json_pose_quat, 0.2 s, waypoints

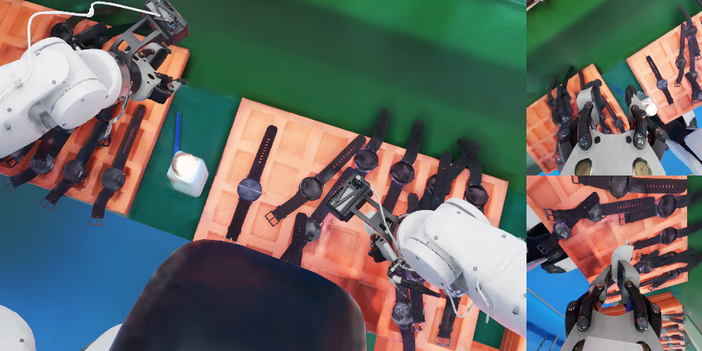R 347 -151 143, 10 25 -96, 91 -41 -1, 9. L 473 255 222, 51 -29 -81, -50 -87 0, 39. Camera 146 -20 1218, 21 7 -97, 33 -94 0
{"right": {"position": [0.347, -0.151, 0.143], "rotation": [0.078, -0.831, -0.540, -0.109], "gripper": 0.009}, "left": {"position": [0.473, 0.255, 0.222], "rotation": [0.079, 0.919, -0.245, 0.298], "gripper": 0.039}}

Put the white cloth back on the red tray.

{"right": {"position": [0.338, -0.163, 0.132], "rotation": [0.074, -0.834, -0.534, -0.115], "gripper": 0.000}, "left": {"position": [0.473, 0.226, 0.217], "gripper": 0.040}}
